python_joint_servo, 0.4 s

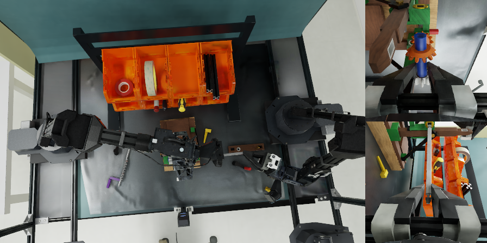R joints 80 18 55 -73 95 76, -136 -245 142, 47 88 -1, 3 0 100, 7. L joints -15 34 -36 -2 100 -17, -131 2 181, -1 15 -99, -100 -3 1, 14. Camera -198 -10 1043, 22 -1 -98, -8 -100 0
right.servo_j([1.392, 0.320, 0.959, -1.269, 1.650, 1.328])
right.gripper.move(0.007)
left.servo_j([-0.259, 0.602, -0.626, -0.041, 1.742, -0.302])
left.gripper.move(0.014)

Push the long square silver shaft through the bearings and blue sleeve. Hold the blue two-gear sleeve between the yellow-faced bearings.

right.servo_j([1.392, 0.325, 0.960, -1.269, 1.652, 1.328])
right.gripper.move(0.000)
left.servo_j([-0.256, 0.614, -0.635, -0.033, 1.745, -0.292])
left.gripper.move(0.000)
